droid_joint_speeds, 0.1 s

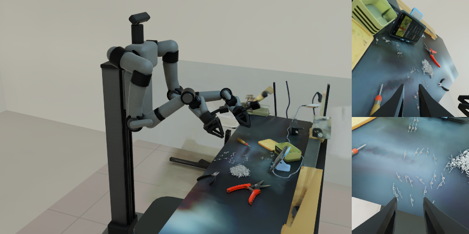R joints 17 8 -13 -144 1 84 2, 489 -120 109, 65 12 -75, 18 -98 0, 31. L joints 2 6 7 -103 35 60 -36, 587 66 101, 54 -81 -25, -38 -49 78, 17. Torso joints 708. Base. Camera 801 -1801 816, -29 89 -34, 95 30 0

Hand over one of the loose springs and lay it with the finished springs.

[-0.47, -0.60, 0.00, 0.98, -0.12, 0.25, 0.18, 0.66, 0.00, 0.00, 0.00, 0.00, 0.00, 0.00, 0.00, 0.80, 0.000, 0.003, 0.001, -0.01]
